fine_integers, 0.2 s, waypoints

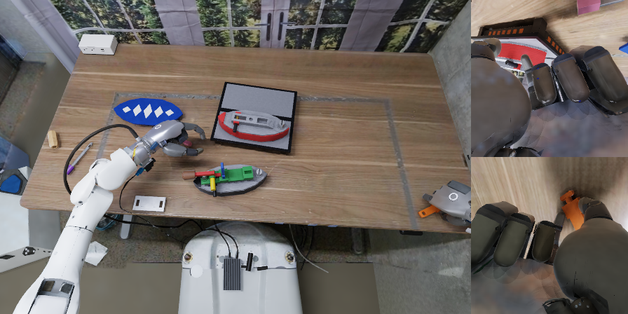R 339 -622 14, 19 -47 -86, -93 -37 0, 24, tips -65 -147 226, -65 -182 227, -31 -144 132, -12 -150 119, 3 -158 114. L 520 110 98, -4 -68 -73, 100 -7 1, 32, tips -68 144 222, -67 186 222, -29 146 128, -12 151 120, 5 160 111. Camera 121 -9 855, 42 1 -91, 0 -100 -2
33851,-62199,1404,23025,-15542,6259,2363,-6544,-14704,22601,-6481,-18187,22698,-3110,-14437,13166,-1222,-15015,11948,269,-15796,11438,51987,10986,9827,18528,17175,-7269,3152,-6796,14416,22151,-6725,18607,22239,-2922,14585,12846,-1156,15135,12042,460,16025,11133

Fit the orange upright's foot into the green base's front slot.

34271,-61176,4405,22981,-15849,6221,0,-6545,-14703,22601,-6481,-18187,22698,-3111,-14438,13164,-1219,-15008,11956,269,-15796,11437,51403,8368,12400,18702,16603,-7683,3044,-6857,14337,22169,-6747,18654,22248,-2922,14586,12846,-1153,15129,12052,460,16025,11133
